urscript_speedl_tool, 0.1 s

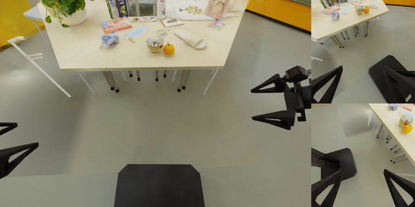R 306 332 193, -67 70 24, 33 0 95, 99. L -359 333 94, 41 64 65, 84 1 -54, 99. Base. Camera 549, 0 86 50, 100 0 0

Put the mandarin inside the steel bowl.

speedl(in_tool([0.000, 0.000, 0.000, 0.00, 0.00, 0.00]), a=5) # right
rq_move(2) # right
speedl(in_tool([0.000, 0.000, 0.000, 0.00, 0.00, 0.00]), a=5) # left
rq_move(2) # left
set_base([0.048, 0.013, -0.02])
